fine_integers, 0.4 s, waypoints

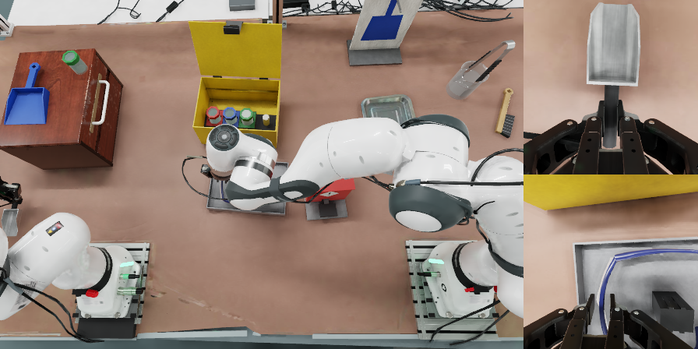R 285 180 43, 4 17 -98, -17 -97 -18, 24. L 225 871 57, -22 -1 -97, -6 100 0, 16. Camera -39 5 1038, 32 4 -95, -1 -100 -5
28542,17994,4274,-29539,2573,-403,2419,22478,87097,5683,827,-29137,48,1560

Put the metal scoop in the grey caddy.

28540,17938,6855,-29472,2562,-441,2403,23011,85968,14319,5,-29337,110,3
